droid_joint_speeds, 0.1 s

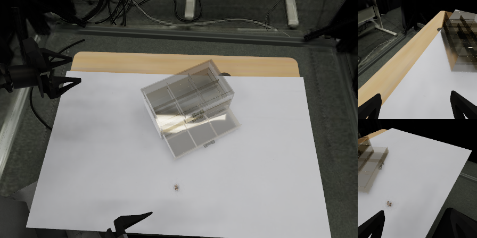R joints 29 -4 -4 124 -4 -27 3, 455 -250 138, 93 2 -37, 2 -100 0, 76. L joints -30 4 2 -126 4 29 2, 448 224 148, 92 -6 -38, -6 -100 2, 80. Camera 508 -273 726, 19 35 -92, 86 -50 -2

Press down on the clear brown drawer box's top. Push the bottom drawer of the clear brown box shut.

[-0.31, -0.41, 0.02, -0.32, -0.13, 0.04, 0.48, 0.36, 0.43, 0.33, -0.10, 0.04, 0.07, 0.66, 0.38, 0.21]
